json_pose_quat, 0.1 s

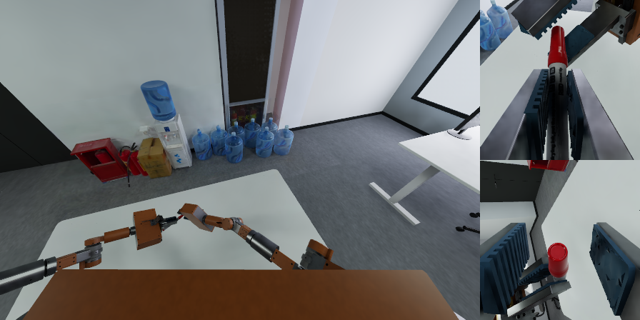R 421 288 282, 36 82 -45, -13 -43 -89, 40. L 392 330 278, 47 -75 -46, -85 -53 0, 11. Base. Camera 59 0 1025, 71 0 -70, 0 -100 0
{"right": {"position": [0.421, 0.288, 0.282], "rotation": [0.510, -0.838, 0.153, -0.121], "gripper": 0.040}, "left": {"position": [0.392, 0.330, 0.278], "rotation": [0.251, 0.749, -0.412, 0.454], "gripper": 0.011}, "base": [0.000, 0.000, 0.000]}

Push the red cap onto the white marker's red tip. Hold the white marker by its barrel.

{"right": {"position": [0.420, 0.275, 0.296], "rotation": [0.511, -0.838, 0.149, -0.119]}, "left": {"position": [0.392, 0.326, 0.280], "rotation": [0.254, 0.746, -0.412, 0.458], "gripper": 0.000}}
